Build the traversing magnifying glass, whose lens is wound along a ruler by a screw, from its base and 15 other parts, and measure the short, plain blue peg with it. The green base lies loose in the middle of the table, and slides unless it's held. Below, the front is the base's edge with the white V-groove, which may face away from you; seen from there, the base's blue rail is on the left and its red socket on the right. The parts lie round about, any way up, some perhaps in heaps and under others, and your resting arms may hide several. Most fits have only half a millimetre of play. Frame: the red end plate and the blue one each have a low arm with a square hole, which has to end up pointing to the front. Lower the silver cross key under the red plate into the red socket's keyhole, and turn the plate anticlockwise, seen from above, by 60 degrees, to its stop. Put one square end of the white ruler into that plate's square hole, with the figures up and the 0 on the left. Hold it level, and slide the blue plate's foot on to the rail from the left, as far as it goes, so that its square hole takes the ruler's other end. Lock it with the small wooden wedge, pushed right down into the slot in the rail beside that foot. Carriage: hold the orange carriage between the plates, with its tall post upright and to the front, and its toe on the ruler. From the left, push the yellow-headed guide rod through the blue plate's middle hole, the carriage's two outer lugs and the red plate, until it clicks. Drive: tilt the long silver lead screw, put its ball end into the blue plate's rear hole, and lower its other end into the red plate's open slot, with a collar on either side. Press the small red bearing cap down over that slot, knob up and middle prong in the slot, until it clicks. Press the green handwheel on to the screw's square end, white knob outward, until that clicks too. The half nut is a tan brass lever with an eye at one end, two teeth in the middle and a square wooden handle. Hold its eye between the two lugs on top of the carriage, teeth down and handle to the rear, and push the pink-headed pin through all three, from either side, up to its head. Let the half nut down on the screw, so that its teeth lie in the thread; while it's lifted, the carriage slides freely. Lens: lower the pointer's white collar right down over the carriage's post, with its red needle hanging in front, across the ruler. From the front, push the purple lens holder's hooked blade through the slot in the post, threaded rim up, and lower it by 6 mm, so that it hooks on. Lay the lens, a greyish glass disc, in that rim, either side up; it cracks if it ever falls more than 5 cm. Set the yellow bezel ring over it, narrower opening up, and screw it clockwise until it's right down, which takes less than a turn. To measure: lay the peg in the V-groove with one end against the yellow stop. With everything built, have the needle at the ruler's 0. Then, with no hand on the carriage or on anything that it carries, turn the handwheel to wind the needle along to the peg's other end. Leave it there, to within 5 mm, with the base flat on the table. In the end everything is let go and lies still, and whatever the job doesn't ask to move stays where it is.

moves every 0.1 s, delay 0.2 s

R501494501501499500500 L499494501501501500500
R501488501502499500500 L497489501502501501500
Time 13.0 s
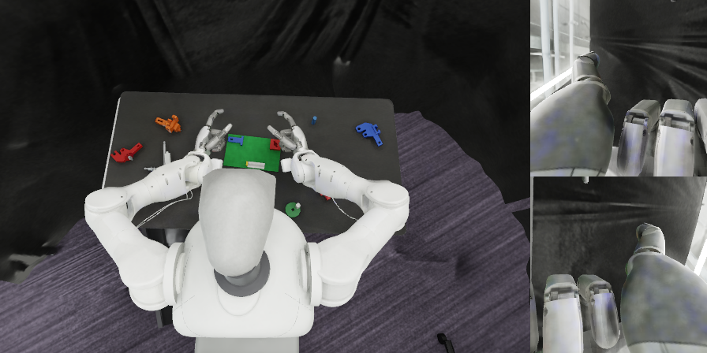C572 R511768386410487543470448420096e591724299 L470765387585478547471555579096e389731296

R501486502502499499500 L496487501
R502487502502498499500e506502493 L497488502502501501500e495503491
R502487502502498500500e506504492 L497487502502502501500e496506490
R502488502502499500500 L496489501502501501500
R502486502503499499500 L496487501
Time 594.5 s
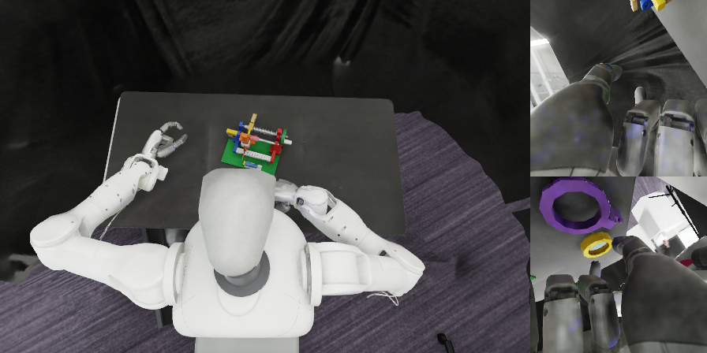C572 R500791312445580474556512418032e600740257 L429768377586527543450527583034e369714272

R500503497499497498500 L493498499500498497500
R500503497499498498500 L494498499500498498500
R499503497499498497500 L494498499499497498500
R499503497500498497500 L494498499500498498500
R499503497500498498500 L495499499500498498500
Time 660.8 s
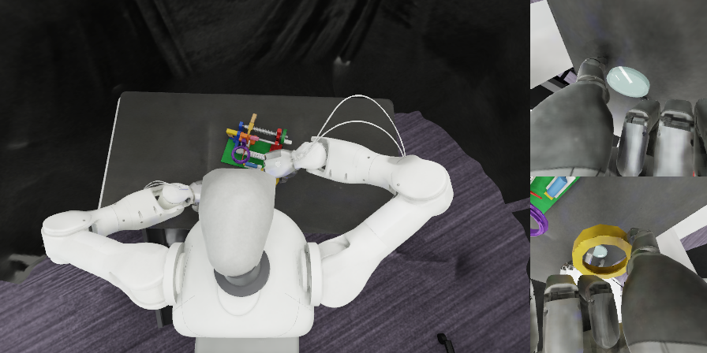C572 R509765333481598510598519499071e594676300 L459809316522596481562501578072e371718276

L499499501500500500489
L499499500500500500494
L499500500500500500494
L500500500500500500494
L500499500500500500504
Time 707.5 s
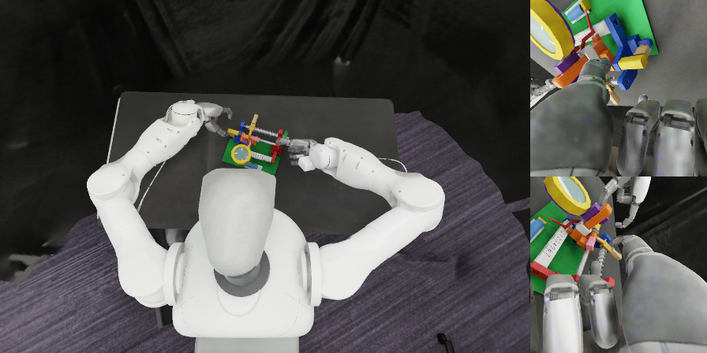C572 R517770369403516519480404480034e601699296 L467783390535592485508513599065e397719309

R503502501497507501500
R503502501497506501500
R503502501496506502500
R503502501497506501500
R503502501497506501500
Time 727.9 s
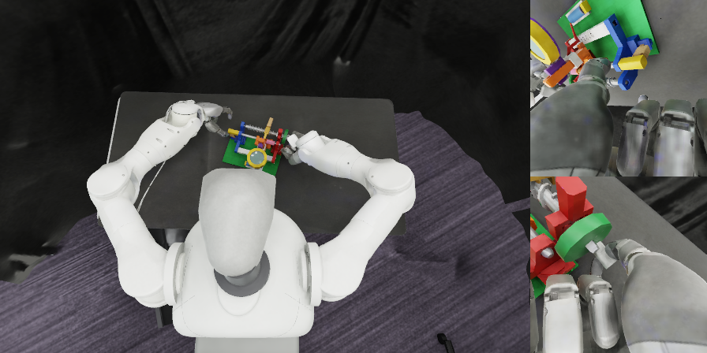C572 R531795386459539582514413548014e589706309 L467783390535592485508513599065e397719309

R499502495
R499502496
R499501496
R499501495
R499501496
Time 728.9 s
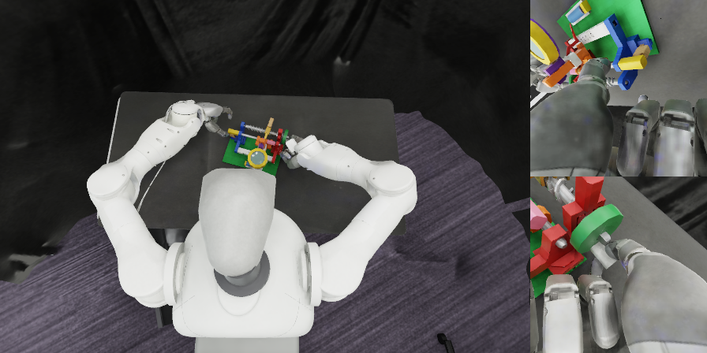C572 R530796383459539582514413548014e590707308 L467783390535592485508513599065e397719309

R499499496
R499499496
R499499497
R499499497
R499499498
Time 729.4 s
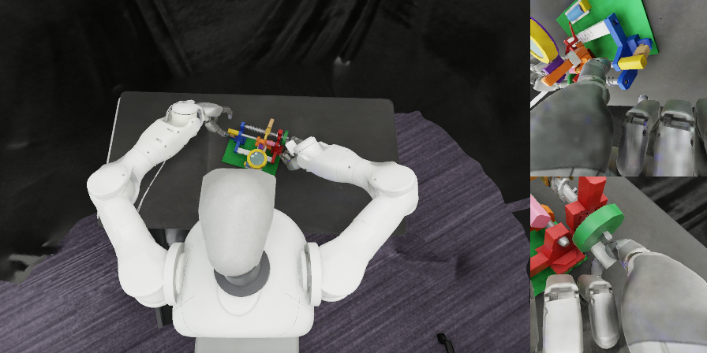C572 R530796381459539582514413548014e591707307 L467783390535592485508513599065e397719309

hold
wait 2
R499500499500500501523
R499500500500500500523
R500500500500500500516
hold
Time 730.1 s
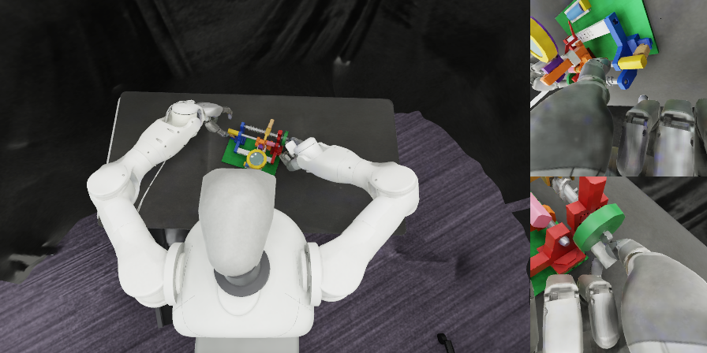C572 R530796380459539582514414548022e591707307 L467783390535592485508513599065e397719309

hold
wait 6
R502496496
R504491493
R505490492
R506491492
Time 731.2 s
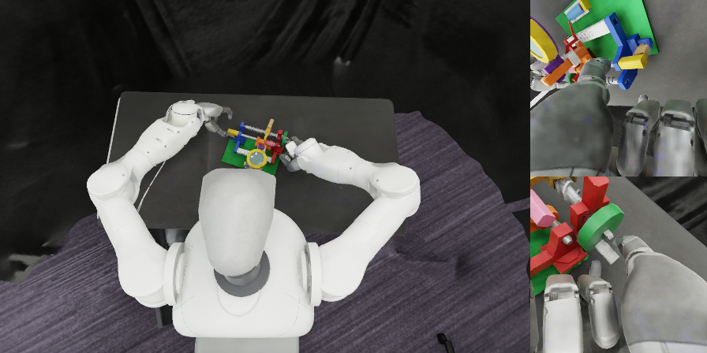C572 R530794379458539582514414548031e592706306 L467783390535592485508513599065e397719309

R506491492
R505491492
R506490496504497497500
R507488500507494494500
R507488501508494493500
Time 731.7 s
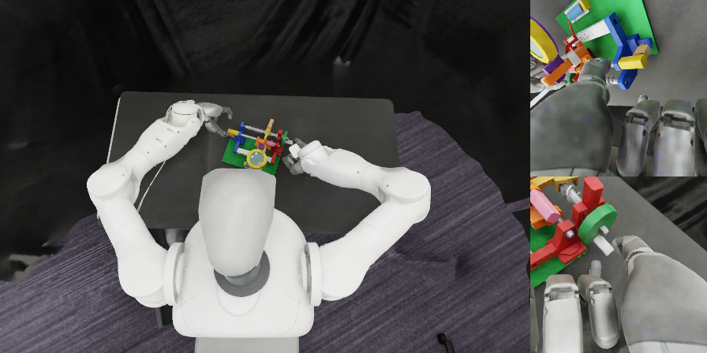C572 R532789375458538582513413547031e597703301 L467783390535592485508513599065e397719309

R508488500508494493500
R508488500508494493500
R507488501508494493500
R507488501509493493500
R508488501509493493500
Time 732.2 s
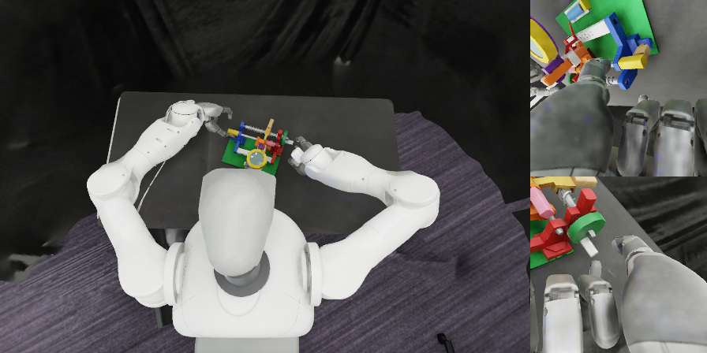C572 R536783375453532582496406535031e600700298 L467783390535592485508513599065e396719309

R507490501508494494500
R507493500507495494500 L495498498500496497500
R506494500507495495500 L490496496501493494500
R506494501507495495500 L486496496501493493500
R505495501505496495500 L489497496500495494500
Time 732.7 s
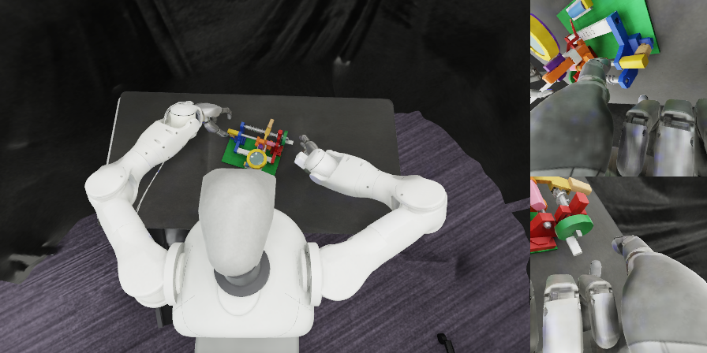C572 R539777375447526580481404519031e602698294 L466783389539591486505513599065e395719307

R505496501505496495500 L489496496501494494500
R506496500507495495500 L488495496501493492500
R506496500507495495500 L486496496501493492500
R505497501505496495500 L489497496501495494500
R505497501506496495500 L489496496501495494500
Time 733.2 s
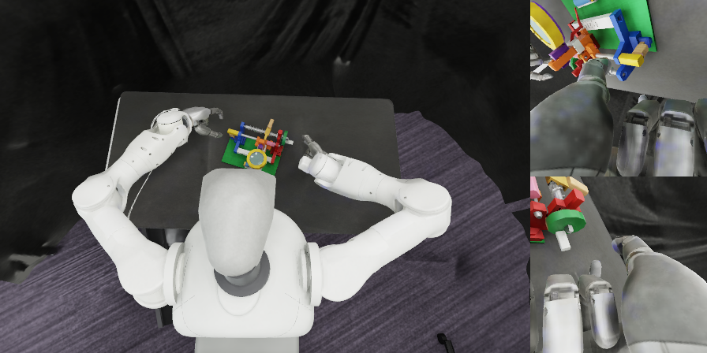C572 R542775375442523578470405505031e604696292 L460780388552585493495512599065e387720300

R506497500507495495500 L488495496501494493500
R506496500507494495500 L487496496500493492500
R504497501505496496500 L490497496500494494500
R505497501505496495500 L489496496501494494500
R506496501507495494500 L488495496501494493500
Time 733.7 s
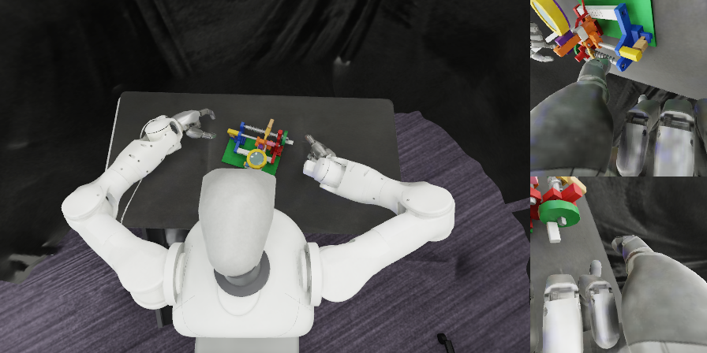C572 R544773375437520575461408492031e605696290 L454778386563578500486512598065e381721293

R506497501507495495500 L487496496501494492500
R505497501506496496500 L489496496501494494500
R505497500506496495500 L489496496501494494500
R506497500506495495500 L488496496501494493500
R506496501507495495500 L487496495501493492500
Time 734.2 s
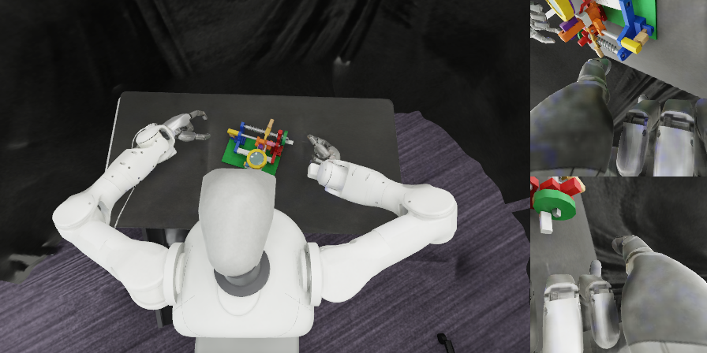C572 R547771375432518571454414478031e606695288 L448775384572569508476513596065e377721287

R505497501506496495500 L489496496501494494500
R505497501506496495500e504504493 L489497496500495494500
R506497501506495495500e504504492 L488495496501494493500
R508498500506495495500 L487495496501493493500
R505497501506496496500 L490496496501494494500
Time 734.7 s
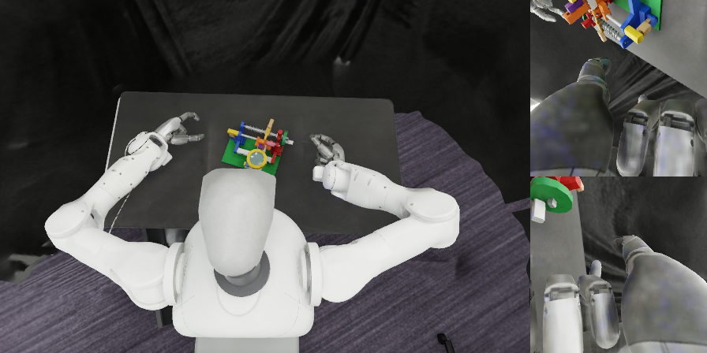C572 R549769375428517567448423464031e607696286 L442773382579559517467516593065e374720281

R505497501506496495500 L490497496501495493500
R506497501507495494500 L488496496501494492500
R506496501507495495500 L487495495501493493500
R505497500505496496500 L490496496500494494500
R505497501506496495500 L489497497500495494500
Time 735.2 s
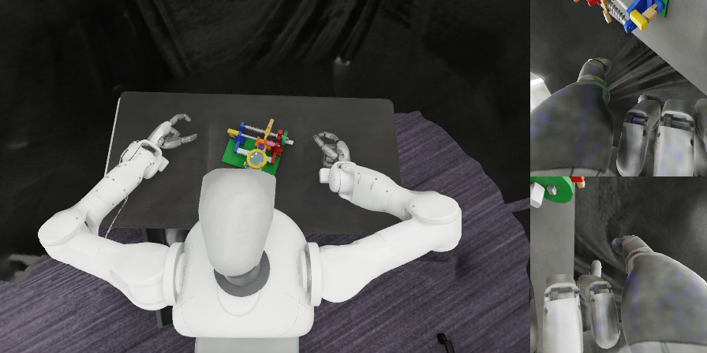C572 R552768375423517562445433450031e608696284 L436770381583548528459520589066e371719275

R506496501507495495500 L488496496501494493500
R506496501506495495500e503504493 L488495495501493493500
R505497501506496495500e503505493 L490496496501494494500
R505498500505496496500 L491497497501495494500
R504497500505496496500 L491497497501496495500
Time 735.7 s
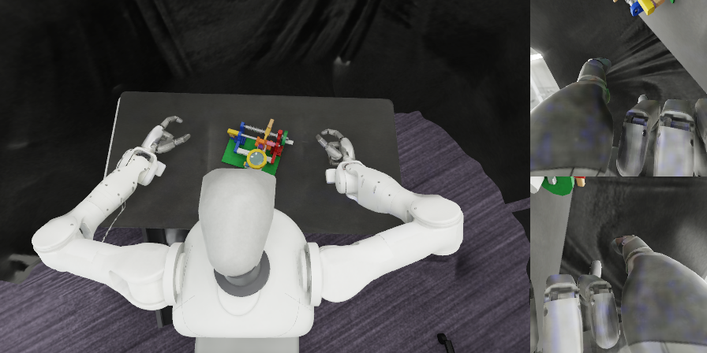C572 R554766375420518557444445439031e609696282 L430768379585537537452525584065e369718271

R504498501504497497500 L492497497501496496500
R504498501504497497500 L493497497501496496500
R503498500504497497500 L494497497500497496500
R503498500503498498500 L494498498500497496500
R502498501502499498500 L495498499500498497500
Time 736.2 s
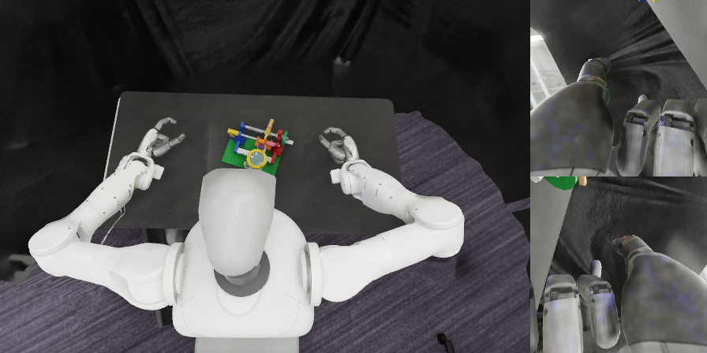C572 R556765375417519553445454431031e610697281 L426766378585529544448528581066e368717268

R502498501503499498500e502505495 L496498499500498498500
R502499501503498498500e502506495 L496498498501498498500
R503500500502498498500 L496499498501498498500
R502499500 L496499499500498498500
R502499500502499499500 L497499499500498498500
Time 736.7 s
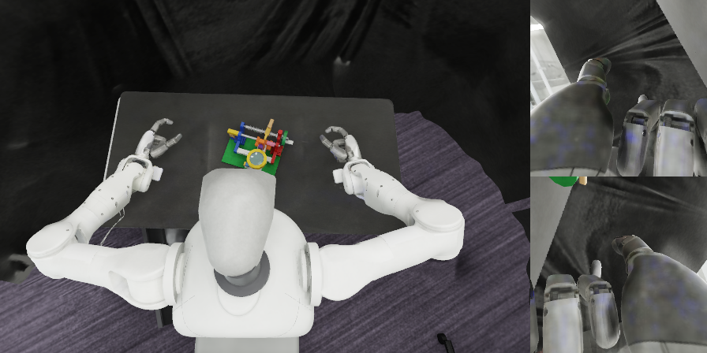C572 R557765375416520551446459427031e610698279 L423765377584524548446531579066e368716267

R502499500 L497498499500498498500
R501499500501499499500 L497498499500498498500
R501499501502499498500 L497499499501498498500
R502499501502499498500 L497499499
R502499500502498499500 L497499499500499498500
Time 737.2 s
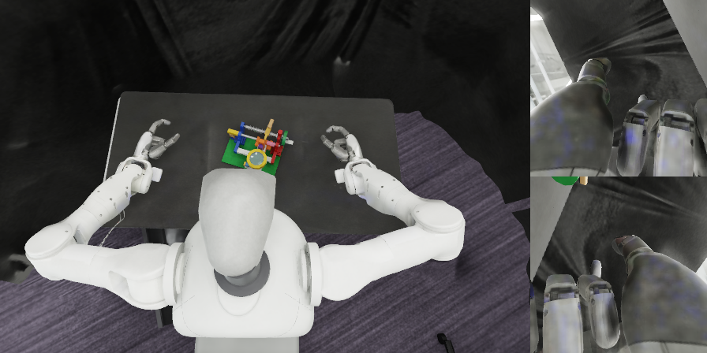C572 R558764374416521550446462425031e610698279 L421764376583521551445533577066e367715266

Re502505495 L497499499500498498500
R501499500501499499500e502505495 L497499499
R502500500502499498500 L497498499500499498500
R502499501 L497498499500498498500
R501499501501499499500 L498499499
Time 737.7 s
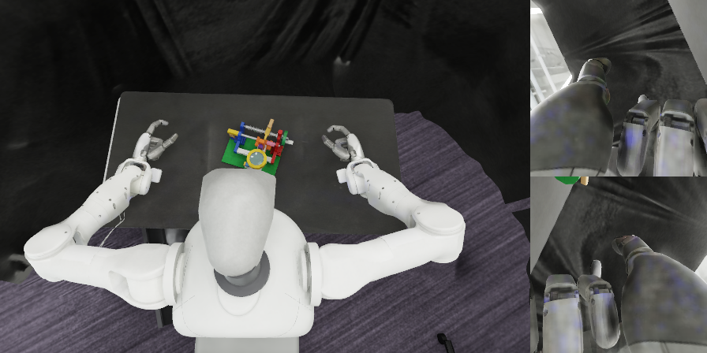C572 R559764374415522548447466422031e611699278 L420764376583519553444534575066e367715265

hold
hold
hold
hold
hold
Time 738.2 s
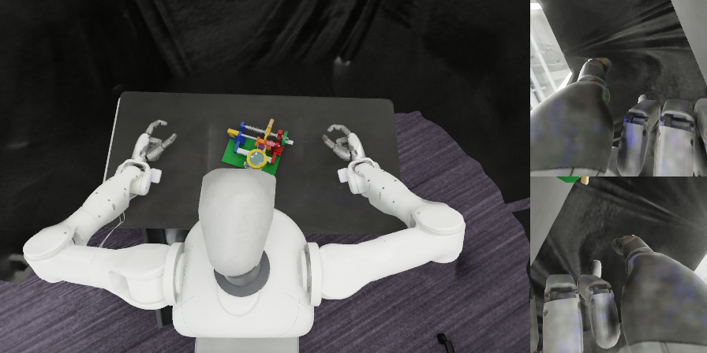C572 R559764375415522547448468421031e611699278 L419764376582518554443535574066e367715265

hold
hold
hold
hold
hold
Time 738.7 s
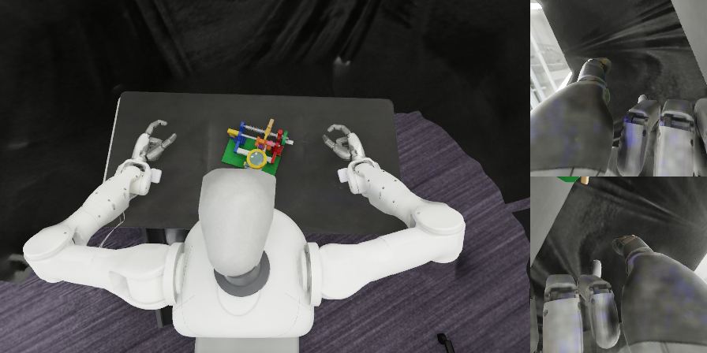C572 R559763375415522547448468421031e611699278 L419764376582518554443535574066e367715265

hold
hold
hold
hold
hold
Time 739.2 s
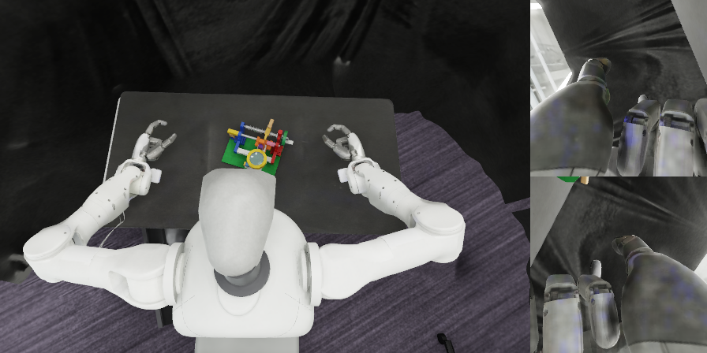C572 R559763375415522547448468421031e611699278 L419764376582518554443535574066e367715265

done
